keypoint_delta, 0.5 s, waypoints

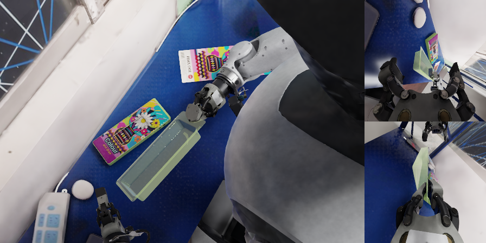R 27 853 299, -66 4 -75, -52 -75 42, 2. L -172 797 54, -30 71 64, -29 -71 64, 120. Camera 938, 0 95 33, 100 0 0

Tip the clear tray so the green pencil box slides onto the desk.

R511498489501504499514504487 L499501500500496502502502496
